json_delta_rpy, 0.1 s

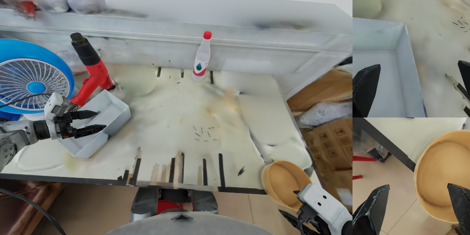R 39 -319 82, 35 10 -93, 56 -82 12, 65. L 285 244 117, 47 -74 -49, -71 -64 28, 82. Camera 101 12 473, 47 -5 -88, -3 -100 4

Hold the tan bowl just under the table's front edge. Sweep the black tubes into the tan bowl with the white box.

{"right": {"grip": 0.81}, "left": {"position": {"x": -0.3, "y": 19.9, "z": -0.9}, "rotation": {"roll": 2.8, "pitch": 0.7, "yaw": 2.8}}}
